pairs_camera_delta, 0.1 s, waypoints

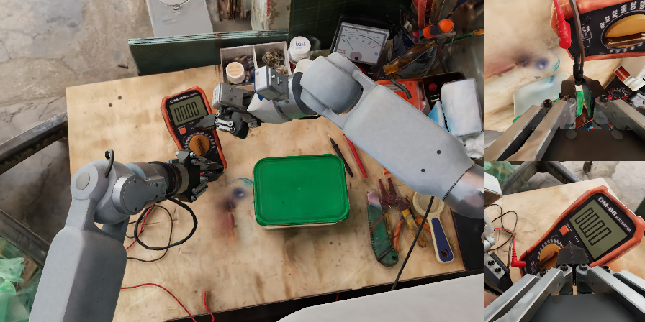R -84 -67 1057, -77 19 61, 2 -95 33, 0. L -42 17 1052, 54 -9 84, -1 -99 -10, 10. Camera 1075, 0 -33 -94

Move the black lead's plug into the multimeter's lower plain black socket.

R: position x=+3 y=+1 z=+4 rotation rx=-0.2 ry=+0.8 rz=+0.1 | L: position x=+3 y=-1 z=+6 rotation rx=-0.2 ry=+0.9 rz=+0.4 grip=-10
